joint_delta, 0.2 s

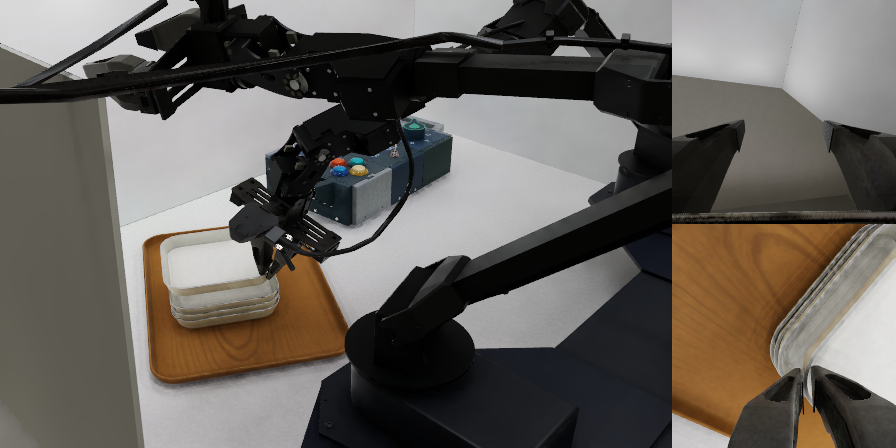R joints 61 47 -25 -20 56 -31, 317 199 82, 35 10 -93, 91 22 36, 3. L joints 16 -50 56 -17 -1 6, 302 382 414, 96 27 -8, -28 94 -19, 68. Camera -327 742 604, 61 -64 -48, -72 -69 0

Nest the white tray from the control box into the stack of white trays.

R502500516499489503497
